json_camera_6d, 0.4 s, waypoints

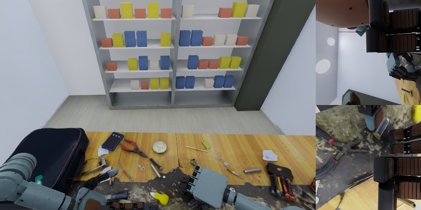R 138 363 585, 9 78 62, 53 49 -69, 32, tips -72 -76 106, -76 -116 113, -54 -129 112, -14 -81 61, 5 -92 52. L -101 257 448, 76 -63 -19, 65 76 9, 146, tips -81 47 121, -118 210 87, -92 222 82, -12 82 61, 8 92 53. Base. Camera 664, 0 -79 -61
{"right": {"position": [0.138, 0.363, 0.585], "rotation": [0.841, -0.396, 0.367, 0.532, 0.488, -0.692], "gripper": 0.032, "thumb": [-0.072, -0.076, 0.106], "index": [-0.076, -0.116, 0.113], "middle": [-0.054, -0.129, 0.112], "ring": [-0.014, -0.081, 0.061], "little": [0.005, -0.092, 0.052]}, "left": {"position": [-0.101, 0.257, 0.448], "rotation": [-0.091, 0.192, -0.977, 0.649, 0.756, 0.088], "gripper": 0.146, "thumb": [-0.081, 0.047, 0.121], "index": [-0.118, 0.210, 0.087], "middle": [-0.092, 0.222, 0.082], "ring": [-0.012, 0.082, 0.061], "little": [0.008, 0.092, 0.053]}, "base": [0.000, 0.000, 0.000]}

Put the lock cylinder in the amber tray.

{"right": {"position": [0.137, 0.371, 0.592], "rotation": [0.843, -0.392, 0.369, 0.531, 0.490, -0.692], "gripper": 0.033, "thumb": [-0.072, -0.076, 0.106], "index": [-0.076, -0.115, 0.113], "middle": [-0.054, -0.128, 0.112], "ring": [-0.014, -0.081, 0.061], "little": [0.005, -0.092, 0.052]}, "left": {"position": [-0.101, 0.258, 0.449], "rotation": [-0.089, 0.192, -0.977, 0.650, 0.755, 0.089], "gripper": 0.147, "thumb": [-0.081, 0.047, 0.121], "index": [-0.118, 0.210, 0.087], "middle": [-0.092, 0.222, 0.082], "ring": [-0.012, 0.082, 0.061], "little": [0.008, 0.092, 0.053]}, "base": [0.000, 0.000, 0.000]}
